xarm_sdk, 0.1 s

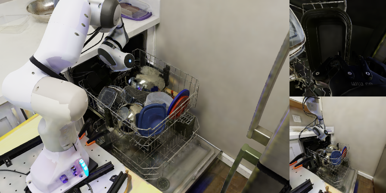R 532 423 -157, 10 85 -52, -19 53 83, 41. Camera -229 -538 711, 57 45 -68, 62 -79 -1
arm.set_servo_cartesian([532.3, 422.5, -156.7, 122.0, 12.4, -179.4])
arm.set_gripper_position(397)

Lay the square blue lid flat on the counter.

arm.set_servo_cartesian([530.8, 418.5, -155.9, 121.9, 11.7, -179.7])
arm.set_gripper_position(387)
